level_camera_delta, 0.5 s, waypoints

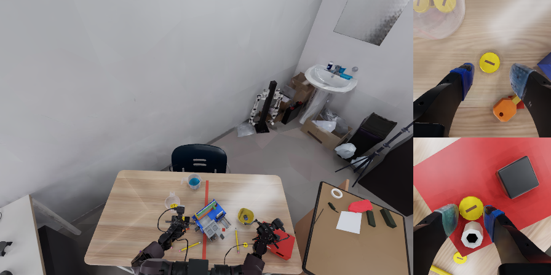R 350 1153 307, 31 93 20, 54 0 -84, 25. L -136 1199 409, 5 82 58, 100 -1 -7, 36. Camera 1238, 1 74 67, 100 -1 0

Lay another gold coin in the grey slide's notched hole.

R500500500500500500475 L500528507500499500464
